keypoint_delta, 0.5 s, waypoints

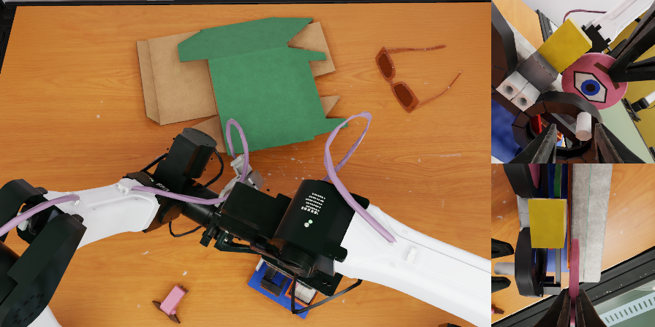R 74 692 138, 8 99 6, 86 -4 -51, 6. L 18 736 180, 86 12 -50, -25 -74 -62, 28. Camera 850, -2 92 40, 100 2 0

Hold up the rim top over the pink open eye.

R495498503497499501487501507 L500492498503502502504499506
